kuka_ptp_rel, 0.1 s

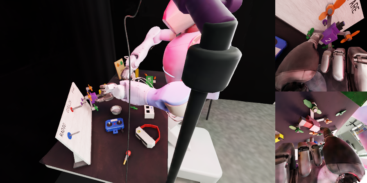R joints 99 -31 -34 84 -87 -5 16, 417 -10 80, -20 27 -94, -74 -67 -3, 44, tips -55 -62 201, -51 -115 201, -28 -74 101, -8 -76 93, 11 -84 84. L joints 53 -52 25 90 141 2 7, 586 252 141, 89 40 -21, 41 -91 -1, 28, tips -47 77 195, -47 114 194, -28 79 96, -7 80 91, 13 87 82. Camera 236 816 597, 12 -82 -55, -99 -15 0

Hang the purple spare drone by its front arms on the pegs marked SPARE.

R: PTP_REL {A1 -0.06, A2 0.11, A3 -0.04, A4 0.06, A5 0.02, A6 0.04, A7 -0.20}
R: GRIP(46.3)
L: PTP_REL {A1 0.02, A2 0.09, A3 0.21, A4 -0.35, A5 0.62, A6 -0.28, A7 0.10}
L: GRIP(18.5)
